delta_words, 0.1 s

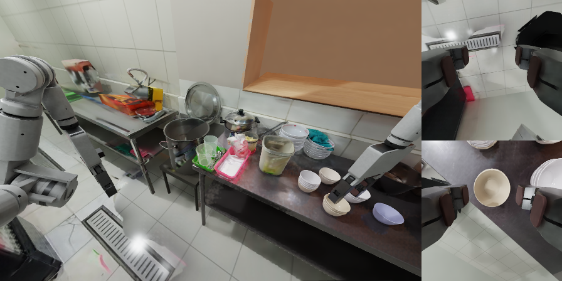R 581 553 360, 0 100 1, 97 -1 23, 101. L -441 522 382, 3 100 -7, 76 -7 -65, 102. Base. Camera 673, 1 59 81, 100 -1 0

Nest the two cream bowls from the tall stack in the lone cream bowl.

R left 1 up 2 away 1 tipaway 0 open 1 B500500500
